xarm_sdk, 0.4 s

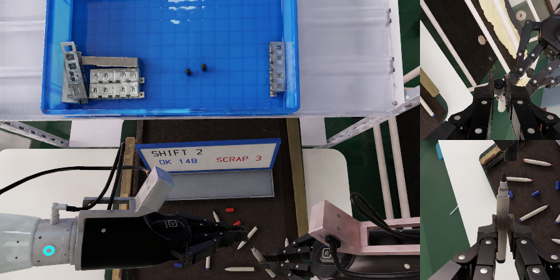R 351 -58 374, -18 74 -65, 77 -30 -56, 10. L 398 -5 406, 6 -92 -38, -46 -37 81, 10. Camera 452 25 871, 22 6 -97, 5 -100 -5
right.set_servo_cartesian([350.5, -58.0, 374.3, -139.3, -31.2, 44.7])
right.set_gripper_position(83)
left.set_servo_cartesian([398.0, -5.2, 406.0, 115.4, -26.4, -8.0])
left.set_gripper_position(84)

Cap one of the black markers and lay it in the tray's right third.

right.set_servo_cartesian([349.9, -59.6, 382.4, -139.2, -31.4, 44.5])
right.set_gripper_position(0)
left.set_servo_cartesian([392.2, -13.1, 416.7, 114.6, -26.0, -8.2])
left.set_gripper_position(0)
